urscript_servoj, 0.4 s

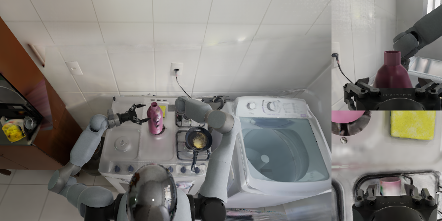R joints -135 -78 66 71 61 -27 -35, 649 -139 27, 30 0 -96, 96 1 30, 58. L joints 40 -39 -8 -100 -53 21 45, 541 67 259, 38 -92 -9, -92 -38 0, 102. Camera -85 -27 1190, 56 -1 -83, 1 -100 2
servoj([-2.3562, -1.3594, 1.1533, 1.2413, 1.0698, -0.4741, -0.6149]) # right
rq_move(110) # right
servoj([0.6899, -0.6720, -0.1482, -1.7396, -0.9306, 0.3624, 0.7833]) # left
rq_move(0) # left

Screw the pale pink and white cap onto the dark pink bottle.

servoj([-2.3585, -1.3599, 1.1531, 1.2401, 1.0696, -0.4736, -0.6135]) # right
rq_move(112) # right
servoj([0.6517, -0.7270, -0.1092, -1.7234, -0.8992, 0.3770, 0.7570]) # left
